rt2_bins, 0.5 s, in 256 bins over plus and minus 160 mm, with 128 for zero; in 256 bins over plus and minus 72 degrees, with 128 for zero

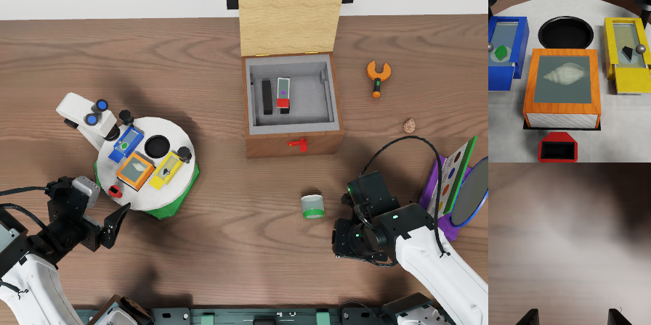R 155 -159 51, 3 22 -97, -15 -96 -22, 30. L 230 294 170, 75 -45 -49, -52 -85 -1, 86. Camera 19 23 914, 35 2 -94, 0 -100 -2

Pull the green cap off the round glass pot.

0 128 128 128 128 128 128 171 128 129 128 128 129 128 13
